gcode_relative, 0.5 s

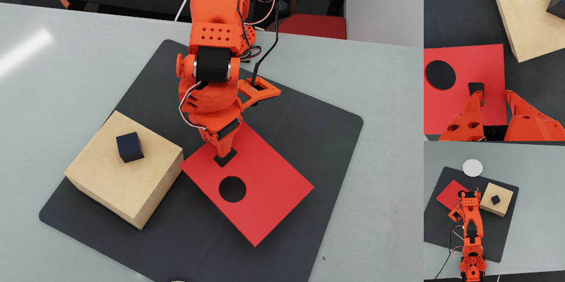R 232 17 83, 8 1 -100, -67 -74 -6, 26. Camera 419 45 514, -40 -7 -91, -16 99 -1

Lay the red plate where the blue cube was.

G91 G1 X4.1 Y31.3 Z-39.5 A-0.2 B4.4 C10.2 S0.0
